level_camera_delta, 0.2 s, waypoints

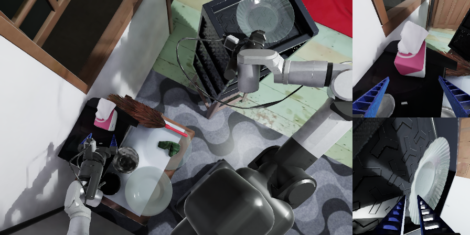R 307 940 454, 25 67 70, 22 -74 63, 25. L -339 1172 98, 6 50 86, 100 0 -7, 103. Camera 1362, 0 99 15, 100 0 0

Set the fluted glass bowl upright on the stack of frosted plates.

R501499500500500500499 L500500500500500500501
